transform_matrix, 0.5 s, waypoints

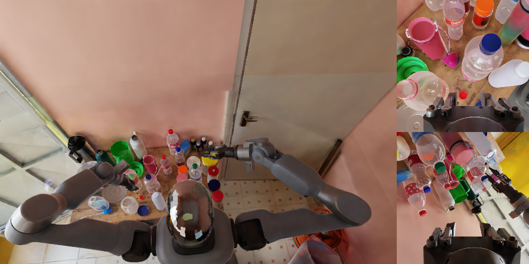R 380 -68 434, 33 84 -42, -72 51 46, 44. L 333 306 204, 14 -23 -96, -79 -61 3, 41. Camera -157 -23 1407, 56 -3 -83, -9 -100 -2
right matrix: -0.608 -0.723 0.329 0.380 -0.155 0.514 0.844 -0.068 -0.779 0.462 -0.424 0.434; gripper: 0.044
left matrix: 0.591 -0.794 0.140 0.333 -0.761 -0.607 -0.230 0.306 0.268 0.029 -0.963 0.204; gripper: 0.041

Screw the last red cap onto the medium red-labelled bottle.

right matrix: -0.608 -0.723 0.329 0.380 -0.156 0.515 0.843 -0.068 -0.779 0.461 -0.426 0.433; gripper: 0.045
left matrix: 0.741 -0.664 0.102 0.330 -0.657 -0.748 -0.098 0.320 0.141 0.006 -0.990 0.060
